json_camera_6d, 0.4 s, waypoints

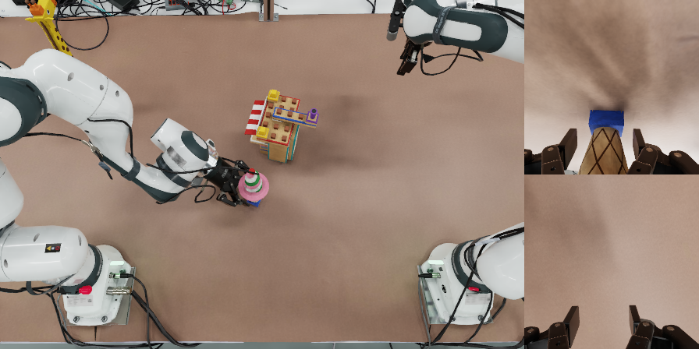R 429 -334 1011, 1 35 94, 29 -90 33, 57. L -37 65 1049, 65 52 55, 41 -85 33, 63. Camera 1038, -1 -35 -94
{"right": {"position": [0.429, -0.334, 1.011], "rotation": [-0.956, -0.273, 0.109, 0.294, -0.897, 0.330], "gripper": 0.057}, "left": {"position": [-0.037, 0.065, 1.049], "rotation": [-0.639, -0.010, 0.769, 0.405, -0.854, 0.325], "gripper": 0.063}}

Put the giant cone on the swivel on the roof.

{"right": {"position": [0.428, -0.335, 1.010], "rotation": [-0.957, -0.266, 0.112, 0.288, -0.899, 0.331], "gripper": 0.057}, "left": {"position": [-0.032, 0.070, 1.061], "rotation": [-0.635, -0.015, 0.772, 0.399, -0.862, 0.312], "gripper": 0.053}}
